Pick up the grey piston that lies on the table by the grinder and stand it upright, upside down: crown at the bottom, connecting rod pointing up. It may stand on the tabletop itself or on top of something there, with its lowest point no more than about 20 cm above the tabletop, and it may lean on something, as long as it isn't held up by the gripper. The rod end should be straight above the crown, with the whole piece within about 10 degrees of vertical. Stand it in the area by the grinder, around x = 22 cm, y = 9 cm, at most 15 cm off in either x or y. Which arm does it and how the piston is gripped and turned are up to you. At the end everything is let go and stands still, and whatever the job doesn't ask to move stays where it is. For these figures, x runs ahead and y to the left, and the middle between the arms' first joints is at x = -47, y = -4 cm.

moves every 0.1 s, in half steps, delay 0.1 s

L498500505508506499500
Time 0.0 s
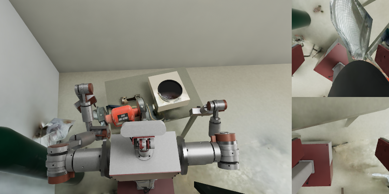C558 R602810395499597524600500501085e621794323 L388805406499600501572500569084e408782347

L492496512516512498500
L488494524530524495500
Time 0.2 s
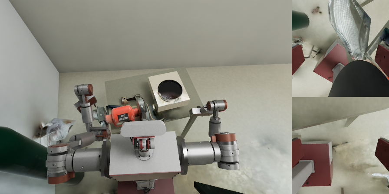C558 R602810395499597524600500501085e621794323 L388805407501600506575496566084e407783345

L481492535543536495500
L479492546540546493500e432528457
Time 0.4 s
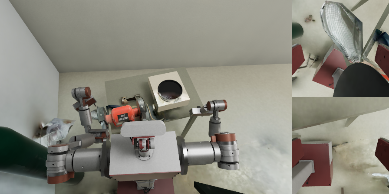C558 R602810395499597524600500501085e621794323 L387805411506597522584484552084e403786341

L479492557538552492500e420516468
L486488571522558492500
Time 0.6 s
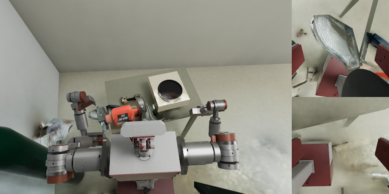C558 R602810395499597524600500501085e621794323 L385804417515593533592474530084e395788339

L495486583506560493500
L516480588493558494500
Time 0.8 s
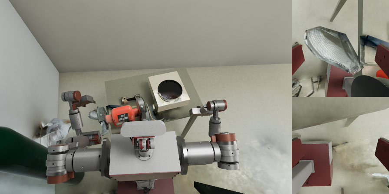C558 R602810395499597524600500501085e621794323 L386804425526592530595471506084e387784343

L532480586481556496500
L552478581483554500493
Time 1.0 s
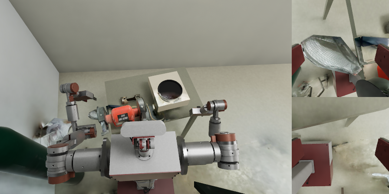C558 R602810395499597524600500501085e621794323 L389804434533593516594468488084e382775354

L571480574485554501493
L583486563491552505492
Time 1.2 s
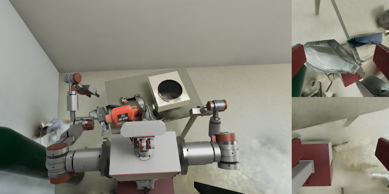C558 R602810395499597524600500501085e621794323 L397803441535594502590467470078e381764365

L595486554499548509494
L604492542507548512492
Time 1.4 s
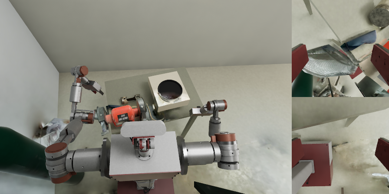C558 R602810395499597524600500501085e621794323 L407802447533594495583469454073e385755372

L609496534510546515494
L611506522513544518492
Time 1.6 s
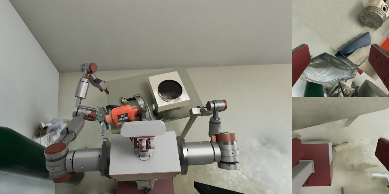C558 R602810395499597524600500501085e621794323 L420803450527596492575474439068e392750376

L610510514516542520493
L612516507514542520492
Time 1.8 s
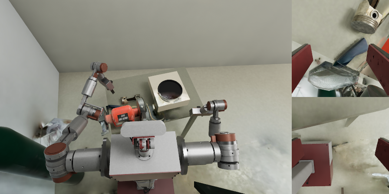C558 R602810395499597524600500501085e621794323 L432804451519598495565483426062e400747378

L612522503513540518494
L604526497513536517492
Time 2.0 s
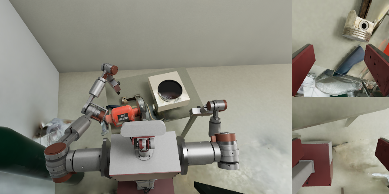C558 R602810395499597524600500501085e621794323 L445807451512599497553491416057e408747378

L594530494510534515493e552484502
L574528493505528509495e534480504
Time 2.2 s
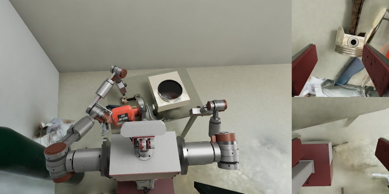C558 R602810395499597524600500501085e621794323 L455812449505600499542497409051e415745378

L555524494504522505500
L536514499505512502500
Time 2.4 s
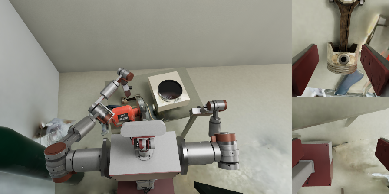C558 R602810395499597524600500501085e621794323 L462815448504600499534498406048e418744378

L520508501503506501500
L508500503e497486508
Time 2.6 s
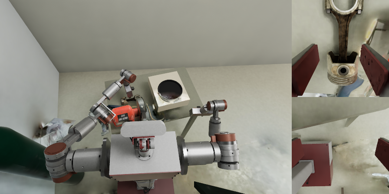C558 R602810395499597524600500501085e621794323 L465816447504600499532498405048e420743378

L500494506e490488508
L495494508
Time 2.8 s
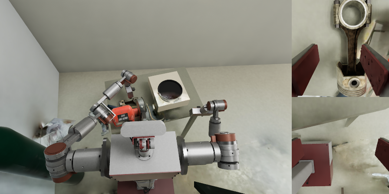C558 R602810395499597524600500501085e621794323 L466816447504600499531498405048e420743378

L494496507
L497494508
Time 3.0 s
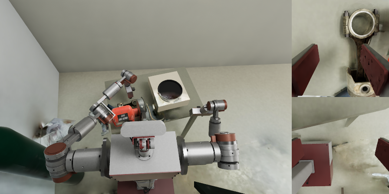C558 R602810395499597524600500501085e621794323 L465816447504600499531498405048e419743378

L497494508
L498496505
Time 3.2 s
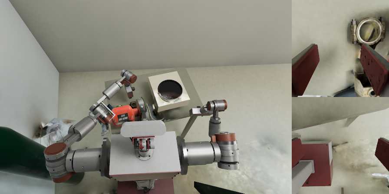C558 R602810395499597524600500501085e621794323 L465816448504600500531498405048e419743378

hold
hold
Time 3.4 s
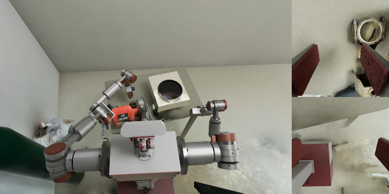C558 R602810395499597524600500501085e621794323 L465816448504600500531498405048e419742378

L503506497500504496518
L508512493502510489518
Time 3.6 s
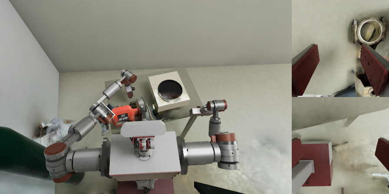C558 R602810395499597524600500501085e621794323 L465815448505600501530499405061e418744378

L513536489502514482522
L517560487500516478518e461538487
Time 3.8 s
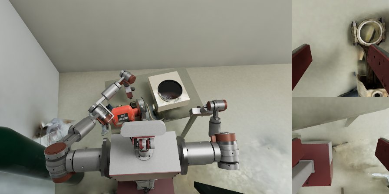C558 R602810395499597524600500501085e621794323 L467818447512599502524499403079e415747377

L516568492501510485505e476522492
L513568495499504492500
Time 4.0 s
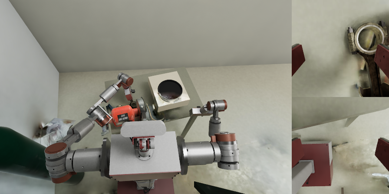C558 R602810395499597524600500501085e621794323 L468826447518598501520497402083e413750376

L512554498
L510542498499502498500
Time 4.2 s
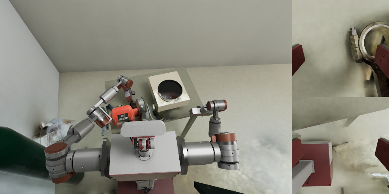C558 R602810395499597524600500501085e621794323 L469831446520598500519496402083e413751375

L500500500500500500500
L500500500
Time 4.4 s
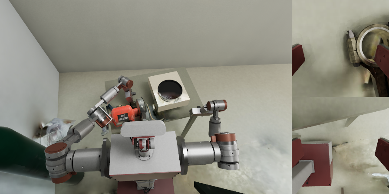C558 R602810395499597524600500501085e621794323 L470830446520598500519496402083e413751375

hold
hold
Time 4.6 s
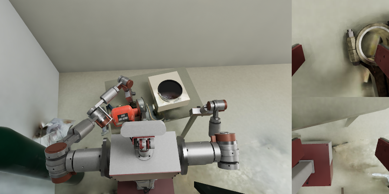C558 R602810395499597524600500501085e621794323 L470831445520598499519496402083e413751375

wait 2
L502500499
L504500500
L504500500
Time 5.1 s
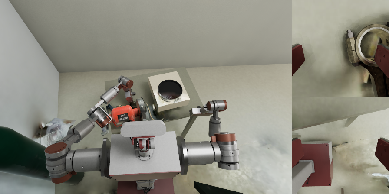C558 R602810395499597524600500501085e621794323 L470831445520598499520495402083e414751375

L504502499
L504500500e491488510
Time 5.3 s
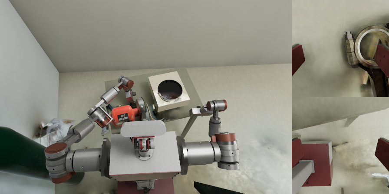C558 R602810395499597524600500501085e621794323 L470831445520598499519495402083e414750376

L504500500e489486511
L501500502
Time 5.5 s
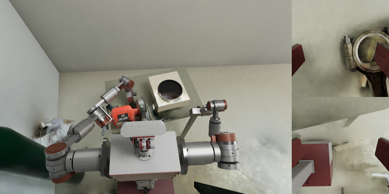C558 R602810395499597524600500501085e621794323 L472831445520598499519496402084e414749376

L502504499
L504504499
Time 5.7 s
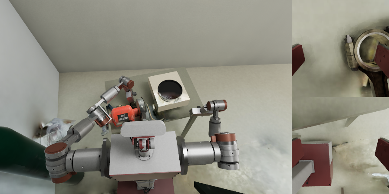C558 R602810395499597524600500501085e621794323 L471831445520598500519496402084e413749377

L504504499
L504504500e494490507
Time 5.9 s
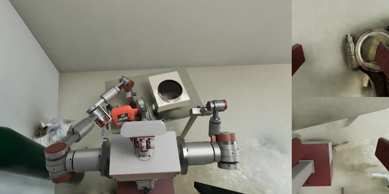C558 R602810395499597524600500501085e621794323 L471832445520598500519496402084e413748377

Le492488507
L500500500
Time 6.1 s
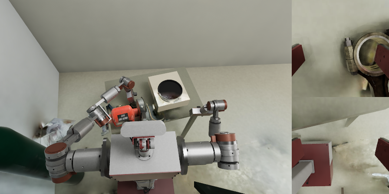C558 R602810395499597524600500501085e621794323 L473832445520598499519495402084e413748377

L498504501
L500506500
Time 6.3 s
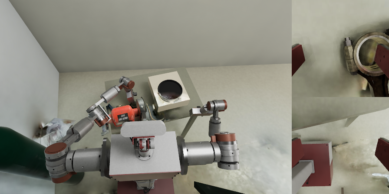C558 R602810395499597524600500501085e621794323 L472832445520598499520495402084e413747377

L502504499
L500500500
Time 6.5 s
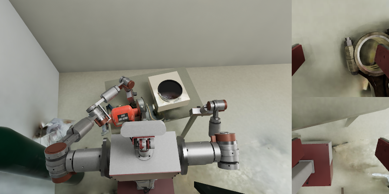C558 R602810395499597524600500501085e621794323 L472832445520598499520495402084e413747378

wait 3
L497492503498496501500
L494482507496492501500
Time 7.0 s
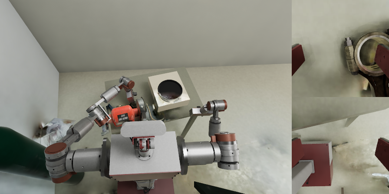C558 R602810395499597524600500501085e621794323 L472832445520598499521495402084e413747378

L484466502486474503483
L474454495476458505483
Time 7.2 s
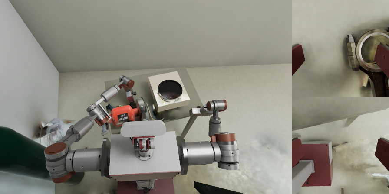C558 R602810395499597524600500501085e621794323 L469829446518598496530491405073e414743379

L472460483474452505477
L475470473472446506481
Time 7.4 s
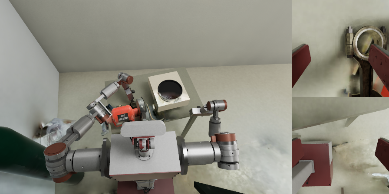C558 R602810395499597524600500501085e621794323 L467824444517598490548483414056e415740381

L478484464469444508477e497478510
L479488461469444508481
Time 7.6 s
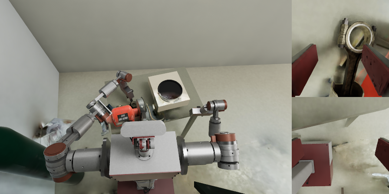C558 R602810395499597524600500501085e621794323 L464823440518597482567474430040e415738381

L483494460471446507476
L484500457471446507481
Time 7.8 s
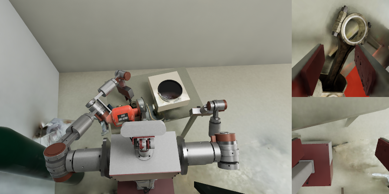C558 R602810395499597524600500501085e621794323 L462822436519595475581470449022e413737382

L487506456470444505478
L490512457468444506482
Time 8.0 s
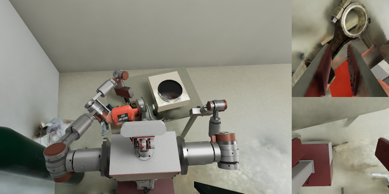C558 R602810395499597524600500501085e621794323 L461822431524592469590467472000e411740381

L498518460471448507500e479526491
L505520462474452505500
